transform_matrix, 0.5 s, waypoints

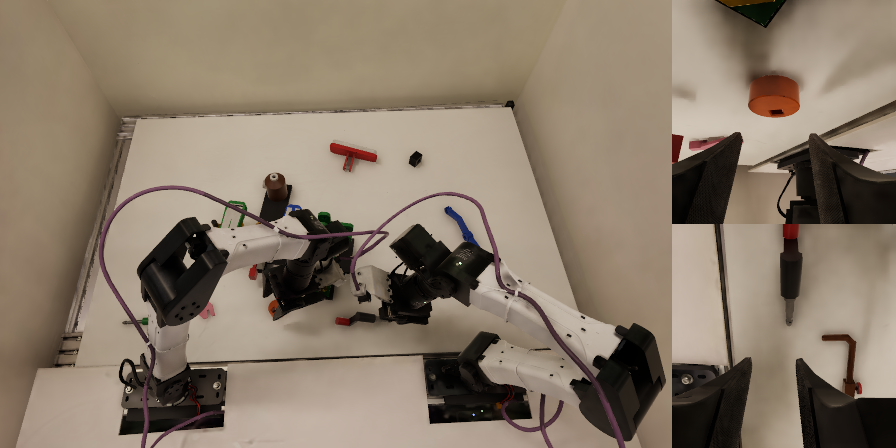R 114 -152 106, -1 48 -88, 100 2 0, 35. L 162 106 45, -13 25 -96, -91 -42 1, 54. Camera -169 -24 945, 51 -1 -86, -4 -100 -1
right matrix: -0.017 1.000 -0.009 0.114 0.879 0.019 0.476 -0.152 0.476 0.000 -0.879 0.106; gripper: 0.035
left matrix: 0.399 -0.908 -0.127 0.162 -0.875 -0.418 0.245 0.106 -0.276 0.013 -0.961 0.045; gripper: 0.054

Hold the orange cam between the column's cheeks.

right matrix: -0.017 1.000 -0.007 0.114 0.879 0.018 0.476 -0.152 0.476 0.001 -0.880 0.106
left matrix: 0.403 -0.908 -0.111 0.164 -0.881 -0.418 0.220 0.101 -0.246 0.009 -0.969 0.058; gripper: 0.055
